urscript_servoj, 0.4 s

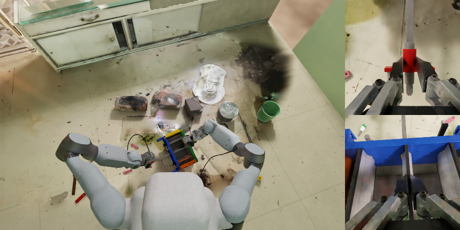R joints -10 56 -60 61 23 18 -61, 389 -63 146, -30 64 -71, 91 42 0, 5. L joints -17 -46 113 -108 -74 21 -16, 291 146 118, 12 -25 -96, -91 -42 -1, 19. Camera 46 15 1509, 41 -2 -91, 0 -100 2
servoj([-0.1801, 0.9714, -1.0387, 1.0631, 0.4020, 0.3223, -1.0659]) # right
rq_move(242) # right
servoj([-0.2932, -0.8084, 1.9703, -1.8838, -1.2877, 0.3586, -0.2716]) # left
rq_move(207) # left

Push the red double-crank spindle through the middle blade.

servoj([-0.1819, 0.9716, -1.0437, 1.0628, 0.4014, 0.3235, -1.0636]) # right
rq_move(247) # right
servoj([-0.2961, -0.8120, 1.9731, -1.8838, -1.2918, 0.3563, -0.2721]) # left
rq_move(242) # left
